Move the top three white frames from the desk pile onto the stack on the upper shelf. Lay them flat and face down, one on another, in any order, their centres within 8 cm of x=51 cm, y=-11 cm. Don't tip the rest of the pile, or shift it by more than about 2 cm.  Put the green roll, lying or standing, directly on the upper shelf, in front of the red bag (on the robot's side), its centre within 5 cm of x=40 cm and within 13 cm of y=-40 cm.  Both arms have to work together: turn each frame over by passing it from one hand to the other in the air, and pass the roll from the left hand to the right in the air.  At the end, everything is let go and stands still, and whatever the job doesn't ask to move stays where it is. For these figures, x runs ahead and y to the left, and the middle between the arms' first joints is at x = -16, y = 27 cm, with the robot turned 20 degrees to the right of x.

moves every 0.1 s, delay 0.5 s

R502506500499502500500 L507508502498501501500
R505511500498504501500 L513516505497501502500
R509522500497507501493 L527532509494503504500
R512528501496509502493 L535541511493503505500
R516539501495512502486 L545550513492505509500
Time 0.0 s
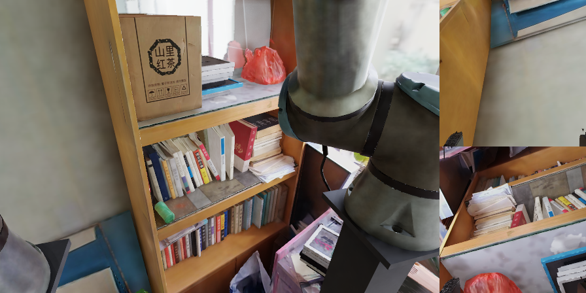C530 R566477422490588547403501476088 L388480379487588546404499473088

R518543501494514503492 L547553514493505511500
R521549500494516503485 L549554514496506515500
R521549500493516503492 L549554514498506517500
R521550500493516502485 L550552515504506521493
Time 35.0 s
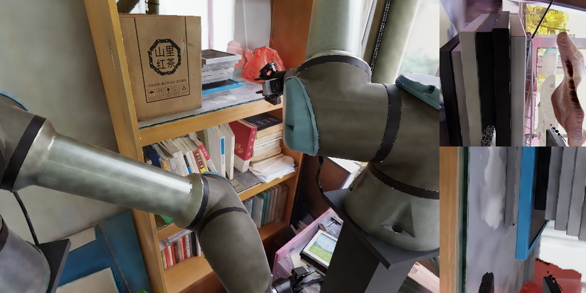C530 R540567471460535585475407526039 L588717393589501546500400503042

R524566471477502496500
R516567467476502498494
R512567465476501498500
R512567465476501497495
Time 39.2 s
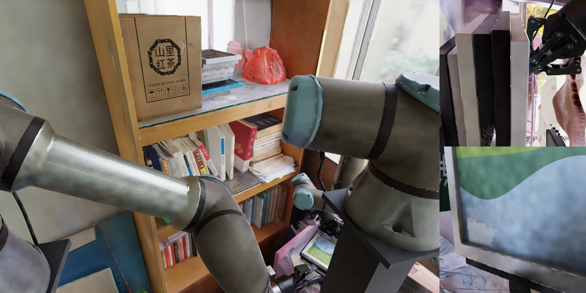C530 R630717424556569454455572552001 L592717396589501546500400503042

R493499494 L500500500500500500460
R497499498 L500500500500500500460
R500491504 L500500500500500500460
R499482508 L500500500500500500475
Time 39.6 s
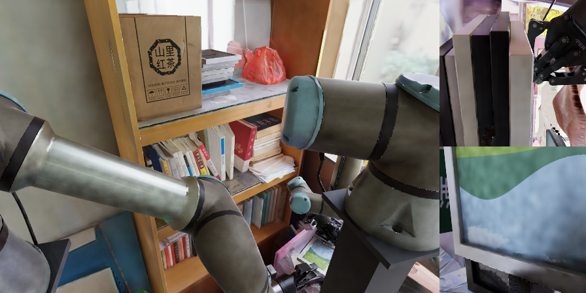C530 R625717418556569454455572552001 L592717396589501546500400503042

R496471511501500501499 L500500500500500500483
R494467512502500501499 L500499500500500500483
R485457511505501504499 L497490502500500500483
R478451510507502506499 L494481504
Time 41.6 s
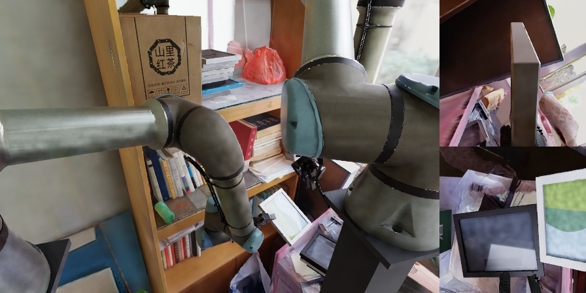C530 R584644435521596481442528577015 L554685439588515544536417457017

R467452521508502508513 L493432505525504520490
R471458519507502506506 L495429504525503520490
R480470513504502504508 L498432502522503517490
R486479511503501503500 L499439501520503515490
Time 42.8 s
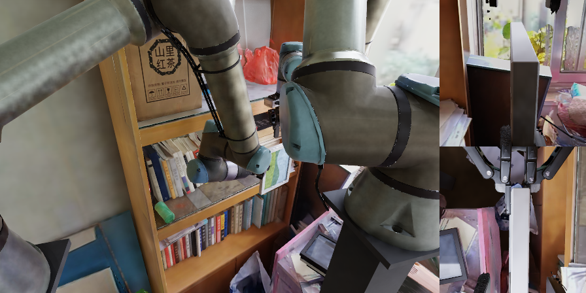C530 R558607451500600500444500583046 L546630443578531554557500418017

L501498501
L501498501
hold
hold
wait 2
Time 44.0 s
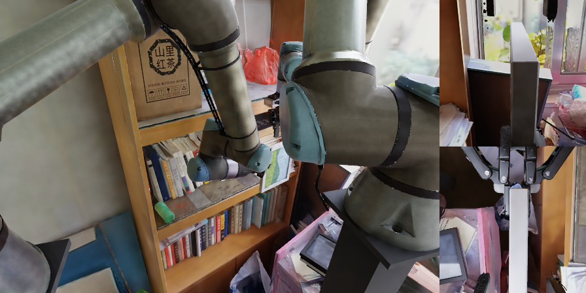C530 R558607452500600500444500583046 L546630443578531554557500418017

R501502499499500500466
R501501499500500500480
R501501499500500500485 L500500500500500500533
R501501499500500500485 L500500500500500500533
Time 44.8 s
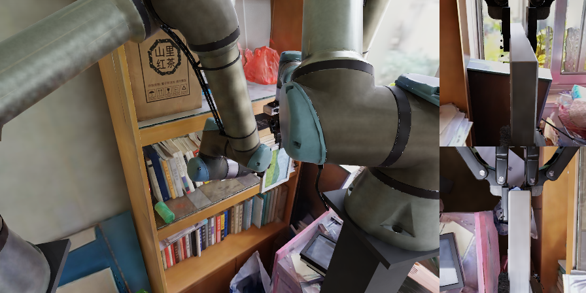C530 R557614451498600500444499583016 L546630443578531554557500418017

R511460503509503499490 L464525486486491501500
R515448504512504499490 L468532493480487502500
R518434501516504498490 L471537497477483503505
R519430499518505497490 L469539495477483503505
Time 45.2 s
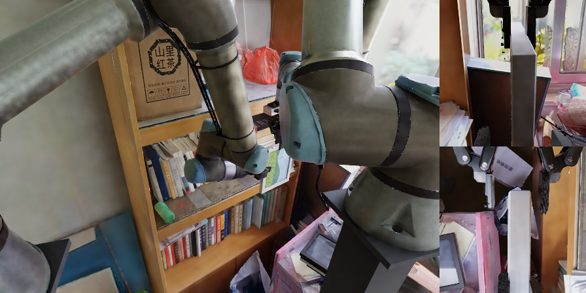C530 R557614451498600499444500583016 L542630440578531554557500418050

R519427494520506497490 L467537493478481503507
R518427493521507498490 L465536492479480503500
R517427489522507498490 L463533490480479504500
R516428487524507497490 L462532489481479504500
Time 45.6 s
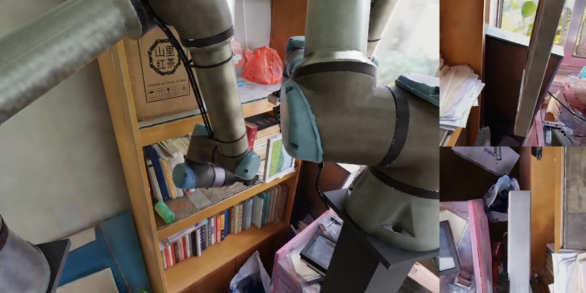C530 R562597452500599512447490584016 L530640437569545556568484428050

R515428486527507497490 L460529488482478505500
R515428487529507498490 L458527487483477506500
R512432495531507500490 L456523486485476507507
R509437502532506502490 L454521485486476507507
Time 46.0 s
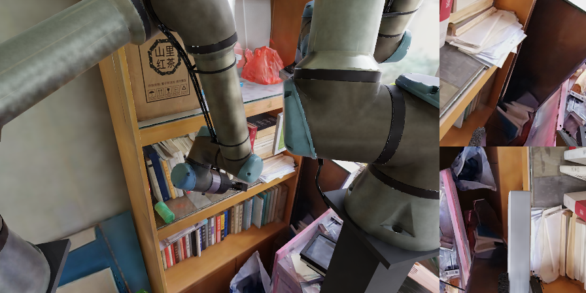C530 R569571449505593537453469583016 L517653434553562557584471453057

R495447512530502508490 L452517484488475507509
R482453517528498513490 L451514483489475508500
R465456519526491517490 L450508483491474509505
R456456517525488517490 L450505483492474510500
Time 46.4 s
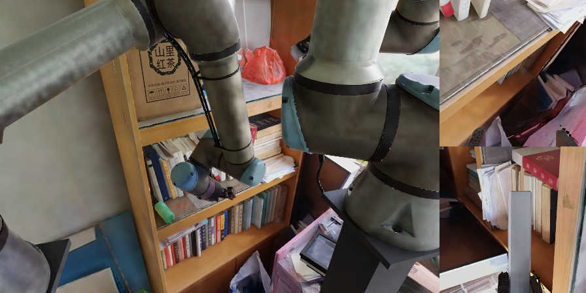C530 R574545445512574566459443571016 L503662430532578554594470486058

R448460513522483516490 L450500483494474511506
R444466510520482516490 L450497484496474512500
R442480506516478516490 L456492486498478511505
R442492504514476517490 L461491488500481510500
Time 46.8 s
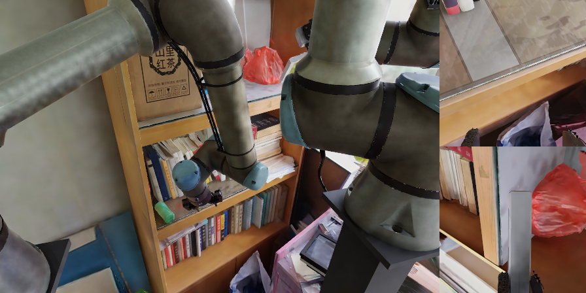C530 R569527450503546589469416544017 L485666424508587549596480520066

R448510501509476515490 L473492492500487507500
R454519499505478513490 L481495494501491505500
R468522497501484509490 L492498497500496502500
R477518497500488506490 L495500498
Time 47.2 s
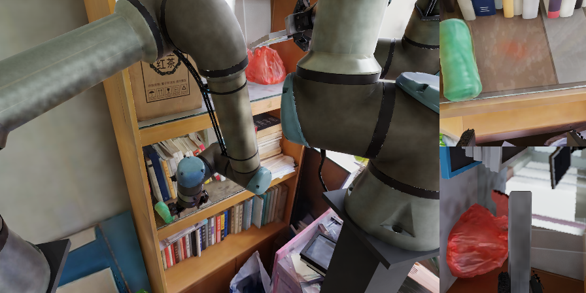C530 R550514454475519595482403514017 L467665418481589542586495551072

R490510498500495503490 L499502499
R496504500 L499502499
L499502499
L499501499
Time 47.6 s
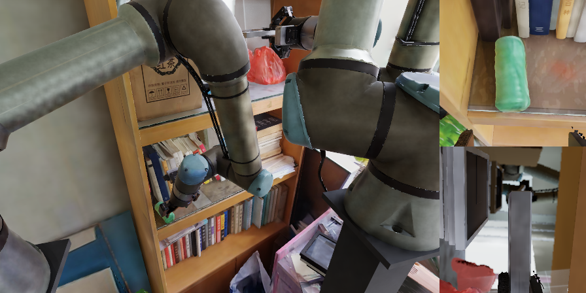C530 R533519454448505585496400503017 L460662416469587539579500562074

hold
hold
hold
hold
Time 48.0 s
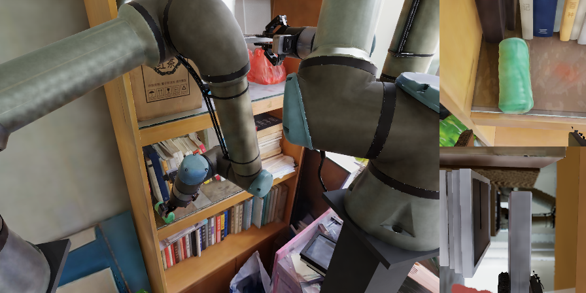C530 R530521454444503583498400503017 L460662416469587539579500562074

R491503506501499500490 L499502501501499501500
R483506512 L499503502502498502500
R466513523502498501490 L498505504503497503500
R457517530501497501490 L499506505503497503500
R453519533502497502490 L497508506504495504500
R458518532501498501490 L497509507505494505500
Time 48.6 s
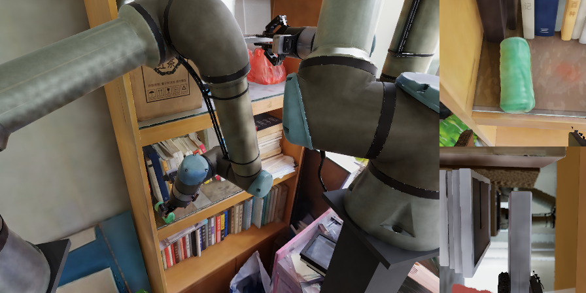C530 R530522454444503583498400503017 L460663416469587539578500562074

R468517527 L496511508506493506500
R474515524 L496512509506493507500
R486514514 L495514510507492507500
R493514507 L495514511507491507500
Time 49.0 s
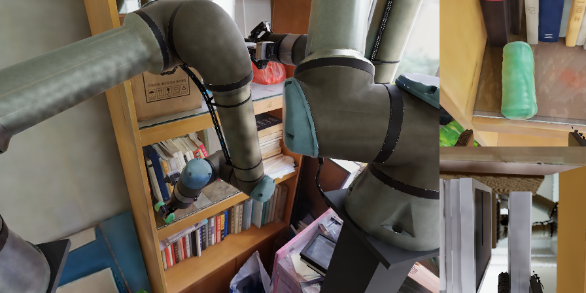C530 R516527464441501581499400501017 L459665418464584541576501565074

R499509501 L495513510507492507495
R499504500 L496512510506493507495
R499500500500499500529 L496510508505494506495
R500500500500499500529 L497509507505494505500
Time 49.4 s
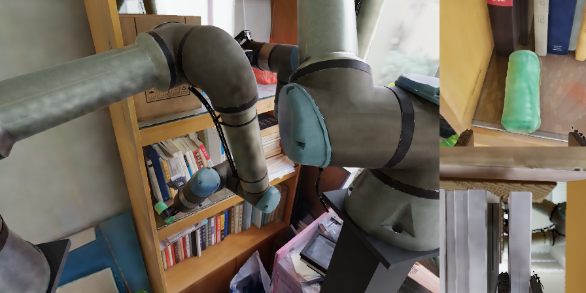C530 R506532473441500580500400500017 L457669421453577543569502572074

R500500500500500500529 L497507505504495504500
R501500500500500500519 L498506504503496503500
R505500493500500500506 L499504503502498502500
R509500486 L499503502
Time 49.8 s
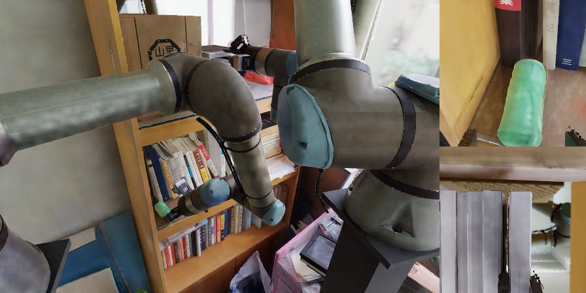C530 R506535473441500580500400500017 L455674424443569543561501579069

R517500477 L500501502
R521499473
R519499477
R514499483
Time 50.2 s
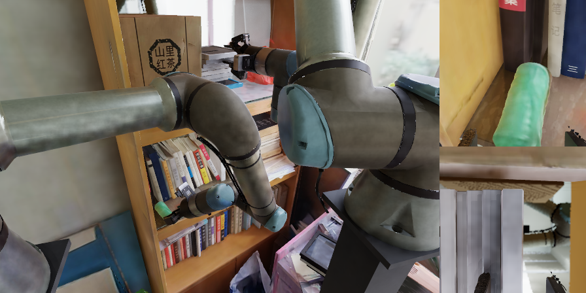C530 R506535473440500580500400500045 L454676426437565543557501582069

R506499493
R503499496
hold
hold
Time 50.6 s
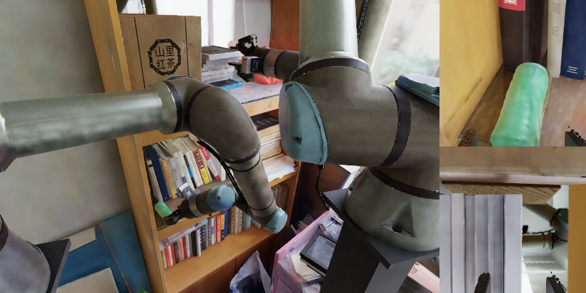C530 R513535464440500580500400501045 L454676426437565543557500582069

R503501501499501499500 L495505503
R506502502498502498500 L490509506
R512504504496504497500 L484515510500500500494
R515505505495505496500 L482517512500500500494
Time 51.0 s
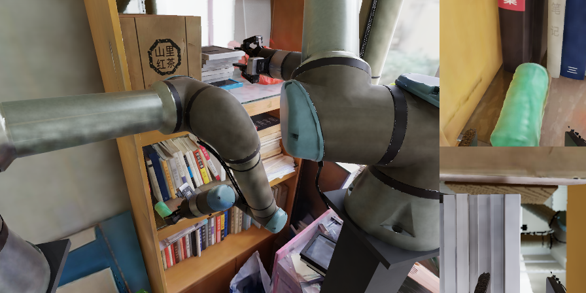C530 R514535462440500580500400501045 L454676426437565543557500582069

R520509506493506495500 L484516511500500500493
R522511505492506494500 L488512509
R526516505490507492506 L494506504500501500460
R527518504489507491506 L497502502501500500460
R527523503488507490508 L500500500500500500460
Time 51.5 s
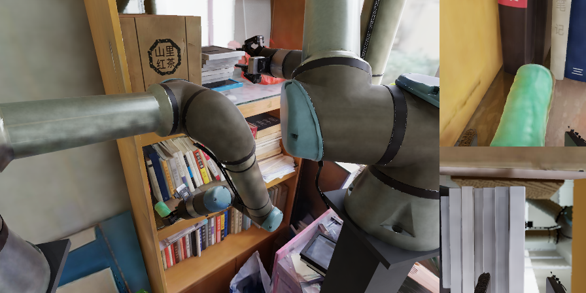C530 R518536463443506582497400505045 L449681429437565543557501582064

R526526501487506491500 L502498501501500500460
R523530499486505491500 L501500500500500500460
R522532497486504492500 L500500499500500500460
R519534495486503493500 L504490498500500500460
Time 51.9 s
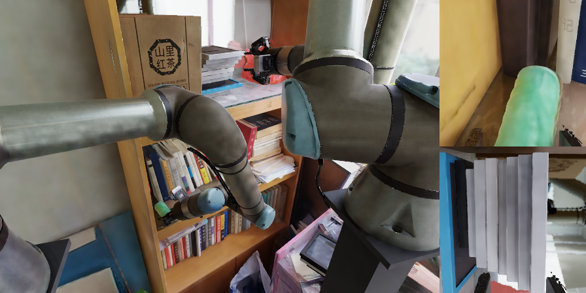C530 R526542465451521585489402517051 L446684431437564544558501582045

R518535494486503494500 L506480496500501500490
R515536492485503495506 L517475499498510498490
R514536491485503496506 L526478504496518496490
R512537489485502496507 L534482507493527494490
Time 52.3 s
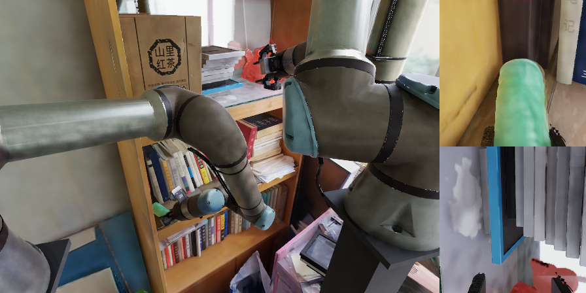C530 R535552465460540583480408534053 L446684431437564544557500582042

R510536488486501496500 L537483508493530494490
R510536487486501496500 L541483509495533495490
R509536486486501496500 L544482510498533496490
R508537486485500496500 L548480511502533497490
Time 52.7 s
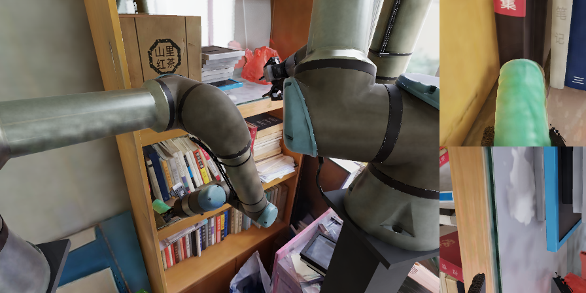C530 R540565462466557575475418552059 L451677431443567548566501575042

R507537485484499495500 L550479511506532499490
R507536485484498495505 L552478512510532500490
R507534485484498494505 L553478512512531500490
R506530487485497494507 L554476512513531499490
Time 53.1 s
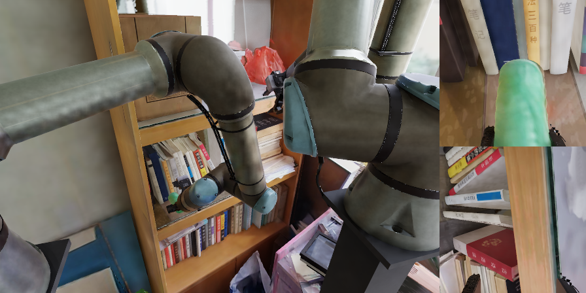C530 R544578458471571564473430566060 L465671434469573561590500545042

R506529487484496493500 L555475511514530498490
R505525488485495493500 L555473510516529497490
R505523490485495492500 L555472508517528495490
R505518492486495492500 L555470506519526492490
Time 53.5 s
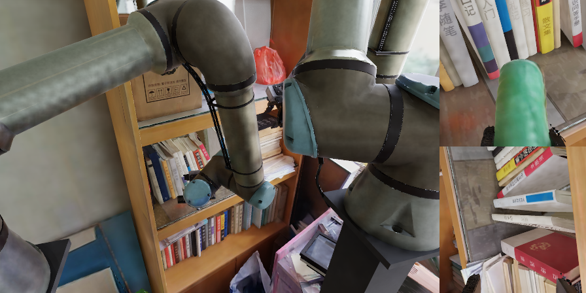C530 R547591452475584548467446578065 L483664438498566575600497505042

R505515494487495491500 L556468505519525489490
R504511495487494491506 L555466504520522486490
R503508498488494491506 L553468501520521485490
R503505500489494492507 L552468500521520484490
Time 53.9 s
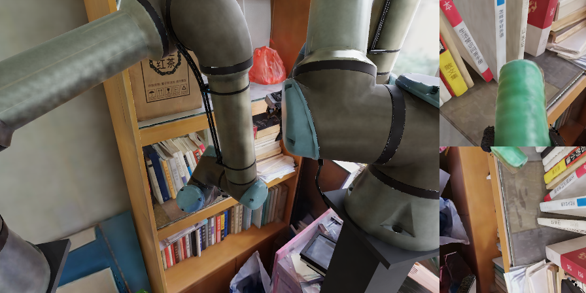C530 R549601448481594529459465584067 L503655442529551581595497468042

R502502501491495493500 L552467500521520484490
R501500501493496494500 L548470500519519485490
R501500502495497495500 L544473500517517486490
R500500502496498497500 L531481500512512490490
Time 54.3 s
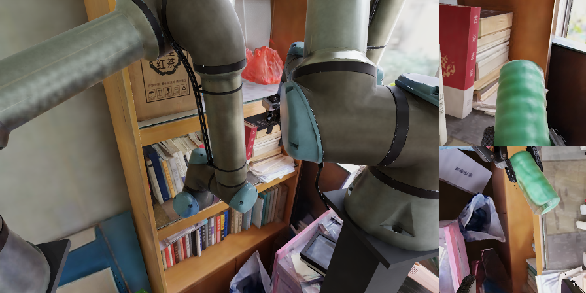C530 R551605446490599512450485585073 L523643443559523577580494440042

R500500501497498498500 L521486500509508493490
L508494500504504497490
L504498501
hold
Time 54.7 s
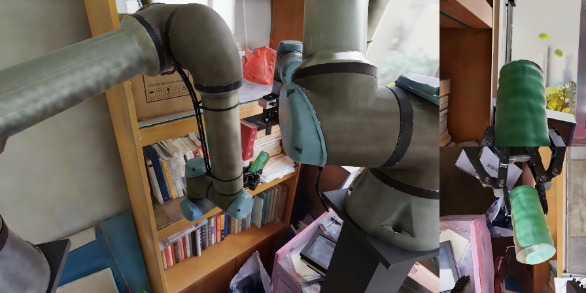C530 R551606446498600503445497584074 L541632443578492562562498422042

hold
hold
hold
R500509500
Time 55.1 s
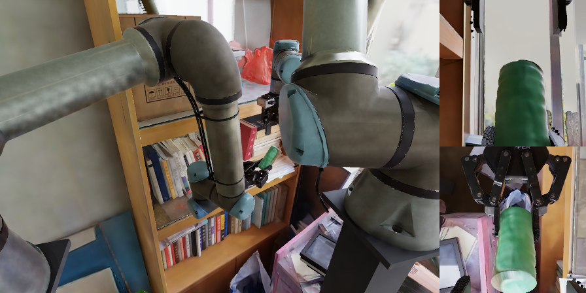C530 R552606447500600500444500583074 L546628443582483555556500417042

R500518500
R501531500500500500489
R501537499500500500489
R501532499500500500487
R501523499
R501510500500500500460
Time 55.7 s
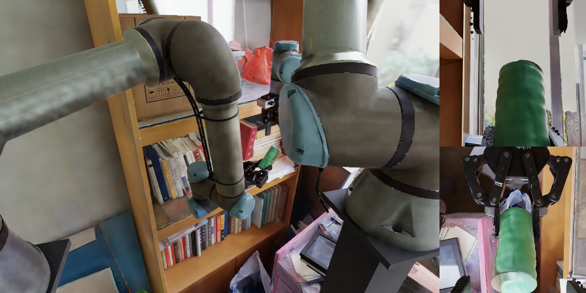C530 R551608447500600500444500583074 L547628443582483555556500417042

R501505500500500500460
R501500501500500500460
R501500501500501500460
R501500501500501500460 L500499500500500500540
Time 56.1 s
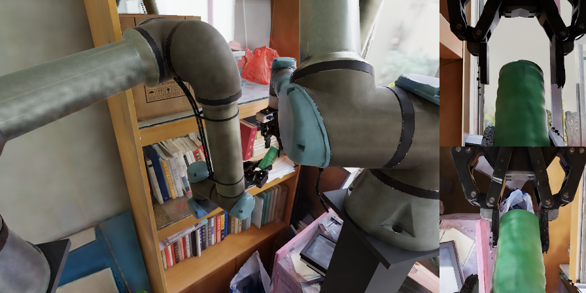C530 R551619446500600500443500583061 L547628443582483555556500417042

R501500500501501500460 L500499500500500500540
R501500500501500500460 L492502494500500500540
L483505488500500500539
R506492504 L470510480500500500526
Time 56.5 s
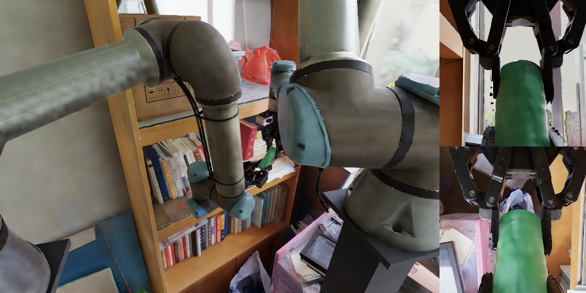C530 R551621446500600500443500582041 L546629443582483555556500417042

R511484507 L463514475500500500513
R520466517500504504490 L468513478
R524456522499508508490 L477509484
R528443529499515515490 L490504493
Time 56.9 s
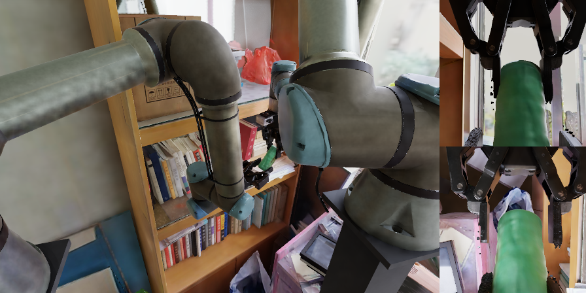C530 R552621446500600500444500583041 L544629442581483555556500417075

R527440530498519519490 L494502496
R527437531498523522490 L499501499
R526437532498523522490
R526437532499523522490
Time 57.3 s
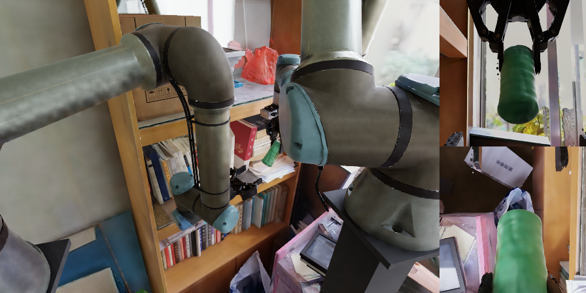C530 R558611451495600499448498585041 L533633434581482555556500417088

R527436533499522522490
R523441537498522522490
R520446543498523523490
R509461555498523522490
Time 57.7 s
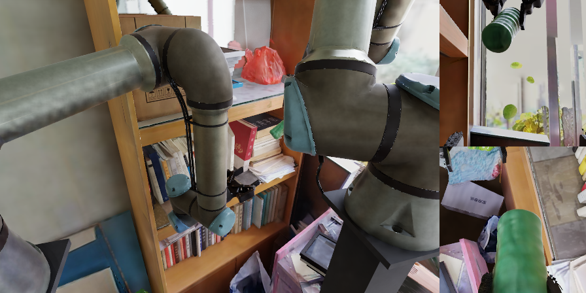C530 R567590461470595500473491596041 L532633434581482555556500417088

R503472562498523522490
R493488563498519519490
R490496558498516516490
R490502543499510510490
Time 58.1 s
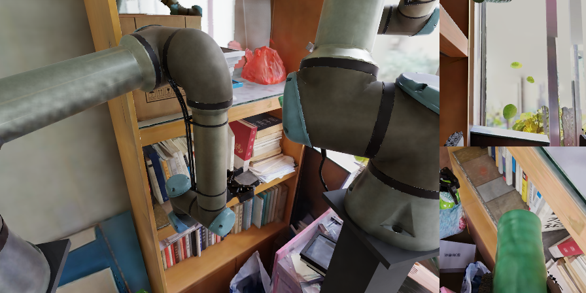C530 R575568475446584510503491599041 L532633434581482555556500417088

R492501530499506507490
R496501513500502503490
R497501506
hold
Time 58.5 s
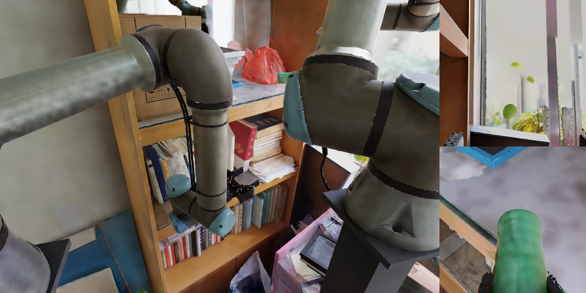C530 R575561497431568524530498595041 L532633434581482555556500417088

hold
hold
hold
hold
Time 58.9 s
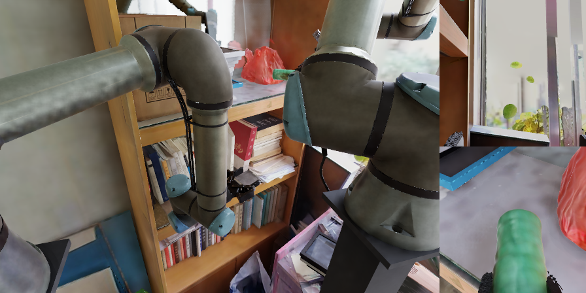C530 R573562504428564527535500594041 L532633434581482555556500417088

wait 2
R495507506
R489514513
R484522520
R484524522
R489522516
R494518510
R498509503
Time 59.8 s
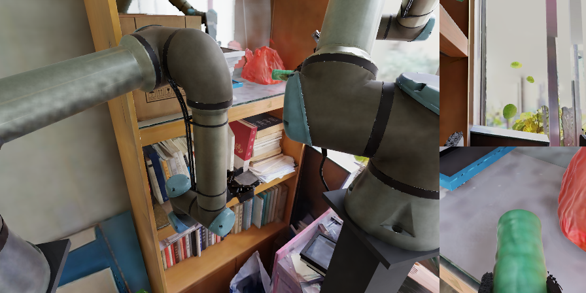C530 R571564506428565527535500594041 L532633434581483555556500417088

R499503502
R500498501500500500540
R500498501500500500540
R500498501500500500540
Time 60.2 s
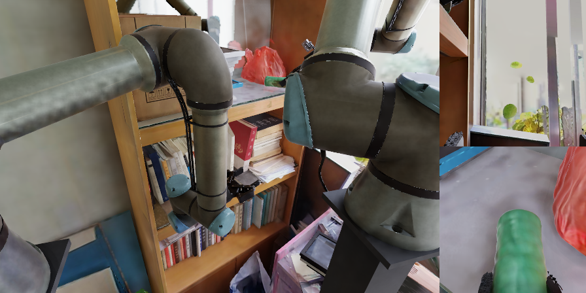C530 R567572512428565527535500594041 L532633433581483555556500417088

R500499501500500500540
R506491498500500500527
R512484495500500500513
R525471485
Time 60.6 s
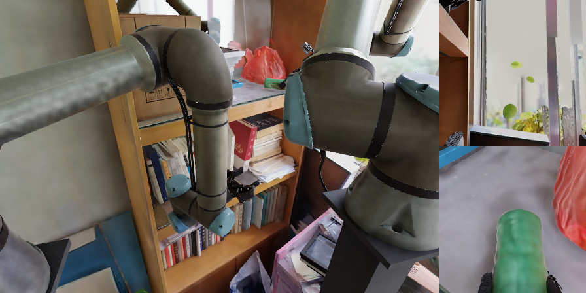C530 R566573512428565527535500594048 L532633433581483555556500417088

R532465477
R535465467
R532470464
R524480471
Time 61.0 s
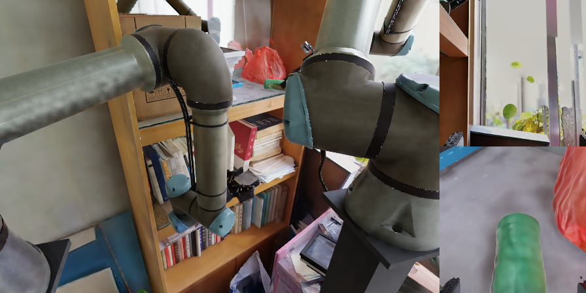C530 R568571511428564526535501594088 L532633433581483555556500417088

R517485480
R508494491
R504497495
hold
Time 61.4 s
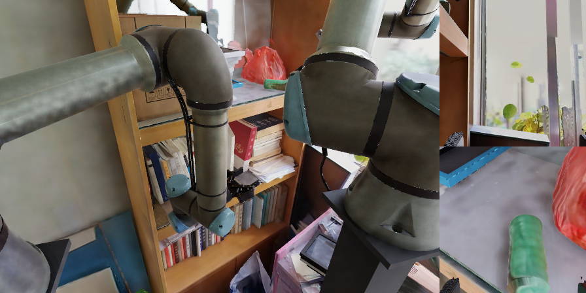C530 R579559501428564526535501594088 L532633433581483555556500417088

hold
hold
hold
hold
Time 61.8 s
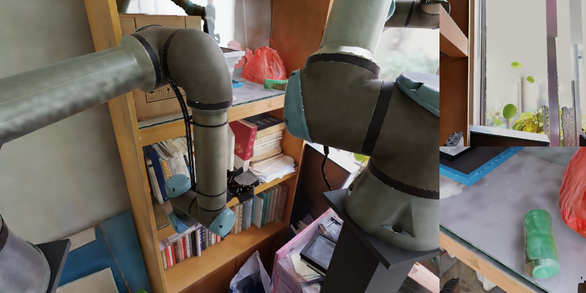C530 R583556497428564527535500594088 L532633433581483555556500417088

hold
hold
hold
hold
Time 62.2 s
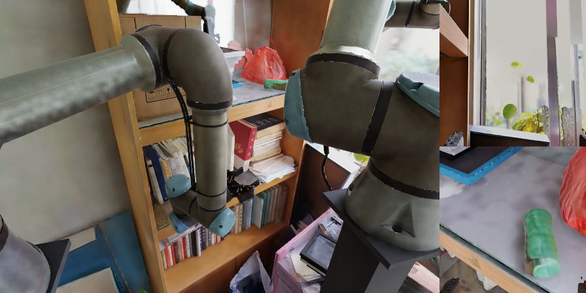C530 R583556496428565527535500594088 L532633433581483555556500417088

hold
hold
hold
hold
